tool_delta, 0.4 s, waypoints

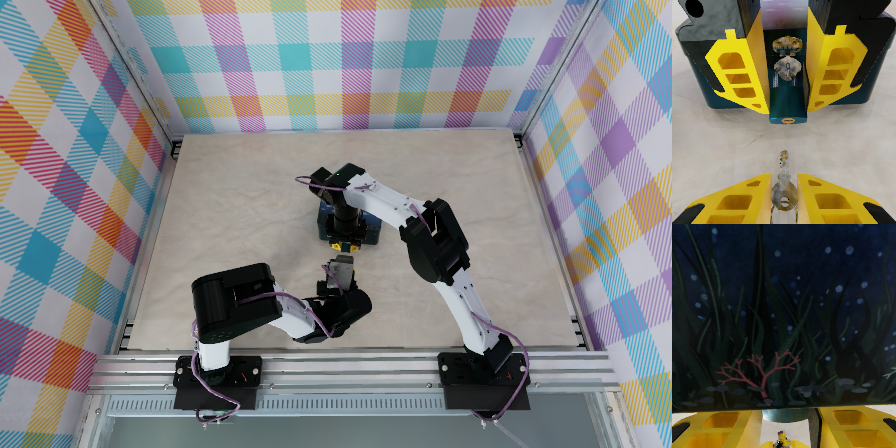R 4 905 467, -1 99 -14, 99 -1 -13, 24. L -7 914 404, 12 37 92, 99 1 -14, 13. Camera 966, -2 86 51, 100 3 0

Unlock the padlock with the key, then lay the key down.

R499498498501499500484 L498499500500500501487
